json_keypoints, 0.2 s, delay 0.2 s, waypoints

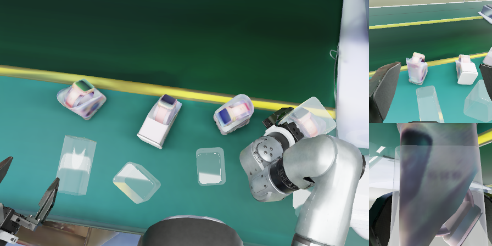R 280 -203 74, 45 -62 -64, 80 60 -1, 73. L 153 281 255, 89 -35 -29, -36 -93 1, 82. Camera 152 7 874, 15 5 -99, 5 -100 -4
{"right": {"points": [225.7, -129.6, 151.0, 243.1, -231.1, 73.9, 317.3, -175.8, 73.4]}, "left": {"points": [46.3, 322.0, 288.9, 135.4, 233.0, 255.3, 171.6, 328.1, 253.7]}}

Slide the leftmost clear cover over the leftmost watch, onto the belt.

{"right": {"points": [220.6, -128.8, 120.2, 242.0, -226.5, 42.8, 304.9, -177.6, 39.6]}, "left": {"points": [46.2, 322.0, 289.0, 135.4, 233.0, 255.3, 171.6, 328.1, 253.8]}}
